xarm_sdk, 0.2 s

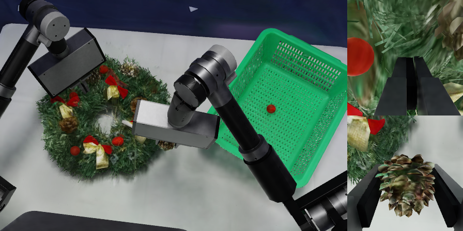R 354 4 140, 5 14 -99, -5 -99 -14, 33. L 489 221 58, -11 -17 -98, 71 -70 5, 0. Camera 76 -42 974, 38 4 -92, 11 -99 0
right.set_servo_cartesian([354.4, 3.9, 139.7, -172.0, -2.2, -3.1])
right.set_gripper_position(338)
left.set_servo_cartesian([488.5, 221.1, 58.1, 177.3, 11.4, 45.1])
left.set_gripper_position(0)

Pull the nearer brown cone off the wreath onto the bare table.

right.set_servo_cartesian([311.8, -52.9, 76.3, -172.9, -0.3, -18.7])
right.set_gripper_position(0)
left.set_servo_cartesian([486.7, 221.8, 56.6, 177.7, 11.5, 45.0])
